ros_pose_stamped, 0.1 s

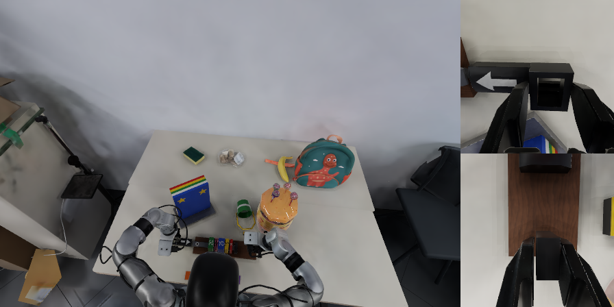R 254 -132 31, 0 43 -90, 100 0 0, 14. L 258 205 40, -1 1 -100, 1 100 1, 34. Camera -78 -38 1030, 64 3 -77, 8 -100 3
right_pose: {position: {x: 0.2536, y: -0.1319, z: 0.0314}, orientation: {x: -0.690, y: -0.688, z: -0.158, w: 0.157}}
right_gripper: {position: 0.0140}
left_pose: {position: {x: 0.2581, y: 0.2045, z: 0.0405}, orientation: {x: -0.003, y: -1.000, z: -0.006, w: 0.005}}
left_gripper: {position: 0.0339}

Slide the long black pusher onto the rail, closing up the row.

right_pose: {position: {x: 0.2537, y: -0.1323, z: 0.0314}, orientation: {x: -0.691, y: -0.689, z: -0.157, w: 0.156}}
right_gripper: {position: 0.0000}
left_pose: {position: {x: 0.2544, y: 0.2018, z: 0.0409}, orientation: {x: -0.004, y: -1.000, z: 0.010, w: 0.013}}
left_gripper: {position: 0.0000}
